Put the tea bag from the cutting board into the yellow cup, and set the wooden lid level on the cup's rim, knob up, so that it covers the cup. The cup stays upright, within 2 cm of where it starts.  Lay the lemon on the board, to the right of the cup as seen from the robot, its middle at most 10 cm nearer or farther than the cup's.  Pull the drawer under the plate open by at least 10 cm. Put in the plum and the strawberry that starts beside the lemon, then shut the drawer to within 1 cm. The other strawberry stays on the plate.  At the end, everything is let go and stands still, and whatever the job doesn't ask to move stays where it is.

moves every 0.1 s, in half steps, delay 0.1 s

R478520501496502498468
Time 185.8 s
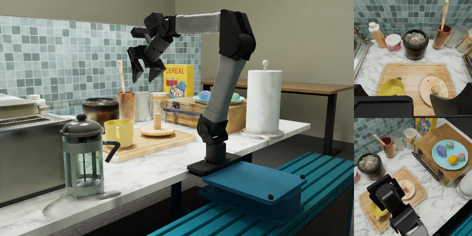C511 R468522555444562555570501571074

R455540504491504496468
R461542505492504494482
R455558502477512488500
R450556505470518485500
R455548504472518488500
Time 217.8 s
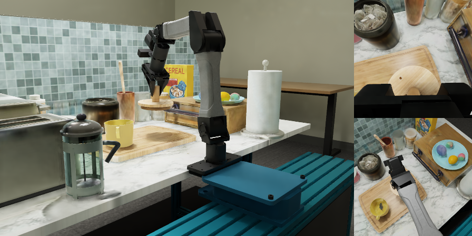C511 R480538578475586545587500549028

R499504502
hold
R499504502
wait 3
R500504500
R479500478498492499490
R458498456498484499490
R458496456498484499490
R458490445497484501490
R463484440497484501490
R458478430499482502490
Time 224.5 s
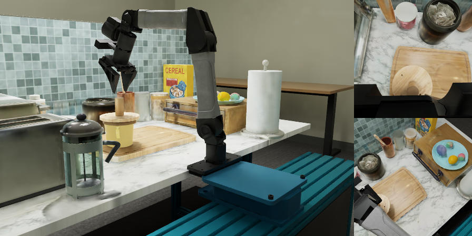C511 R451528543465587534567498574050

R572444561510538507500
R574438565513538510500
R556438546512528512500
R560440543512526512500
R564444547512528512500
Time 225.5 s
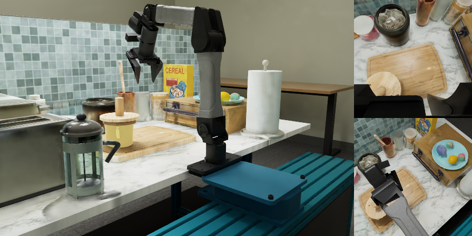C511 R474523563479585547588496547076

R567472537509522504500
R565476537510522502500
R569478541510522502500
R582480548510528502500
R567480536508522501500
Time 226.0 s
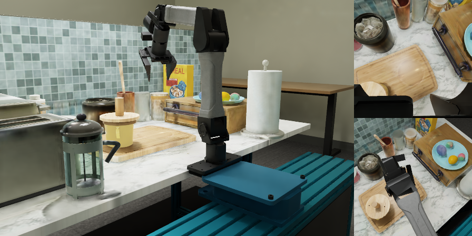C511 R485522572485584552594496533074

R564482534508520501500
R568484540511522500500
R579488549511526500500
R564490534507520499500
R564494534505520498500
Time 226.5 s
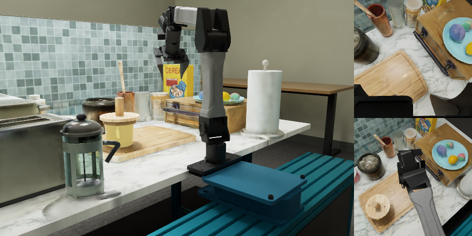C511 R498521581493582557598497517074

R567498542505522498500
R577502553505528498500
R561502541503522499500
R560496543505522498500
R564488549509524500500
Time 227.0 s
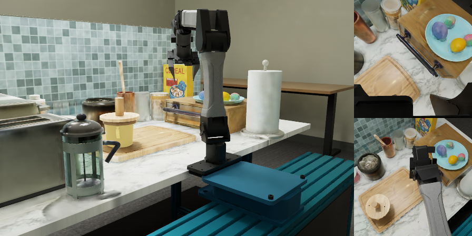C511 R510524588502583556600496503074

R577486559511528500500
R562482548511522500500
R562482548512524498500
R565480552512526498500
R575482563513530499500
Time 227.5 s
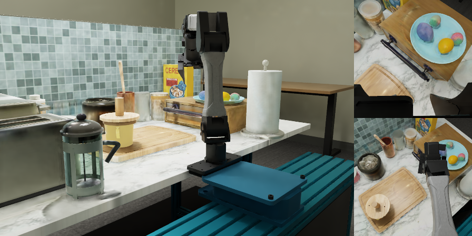C511 R522527597510582557599495490074

R564482547511526500500
R563484547511526500500
R565484552513528501500
R576488561513532499500
R564488547512528498500
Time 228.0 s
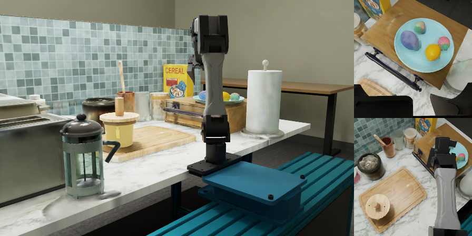C511 R534529607518581556597496475074

R563490547509528500500
R565490552511530500500
R570492554513532499500
R563496540509530500500
R551496537509524500500
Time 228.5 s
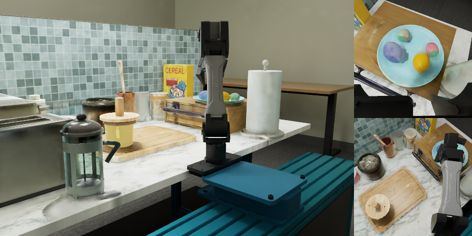C511 R545533615526580554592496461074

R541492535511520500500
R536494528509518500500
R534492528510516498500
R532490527510516498500
R529486523512514498500
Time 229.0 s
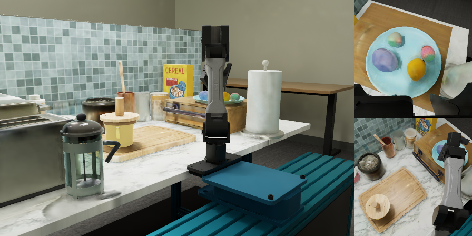C511 R548537620530580552590496456074

R530484522512514498500
R531486520509514500500
R531490520507514499500
R528490516507512499500
R524486510507510499500
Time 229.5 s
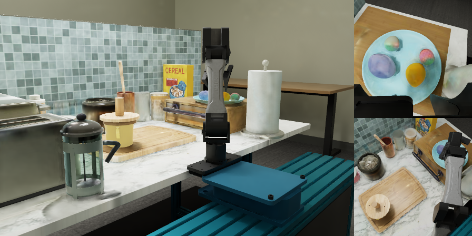C511 R551539622531579552588496453074

R520478509509510500500
R520478509509510500500
R520478509509510500500
R520478509507508499500
R517480507507508499500
R509486504505504498500
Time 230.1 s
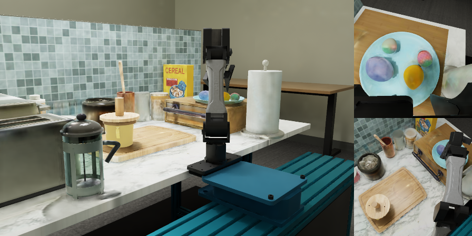C511 R552537623533578553587497451074

hold
hold
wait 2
R506520516499502502500
R513536530499504502500
R517544536
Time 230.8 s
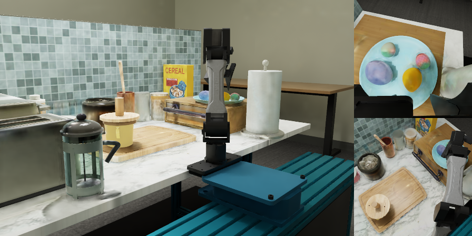C511 R554537626534577554586498449074

R519548532
R517538527
R515524526502502501500
R513516521
R509516519
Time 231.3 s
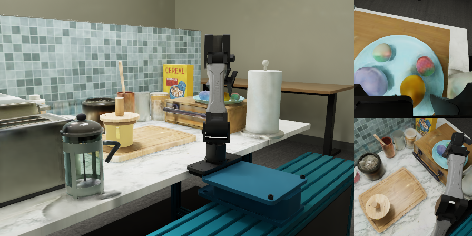C511 R557545630535577552585497447074

R508516517
R506518516
R509518515
R507516514
R506512511
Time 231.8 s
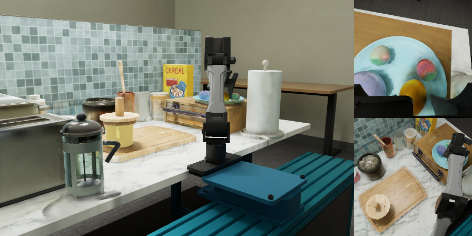C511 R558548632536577552584497446074

R504510511
R502506510
R501504507
R501504507499498502495
R502506505499498502495
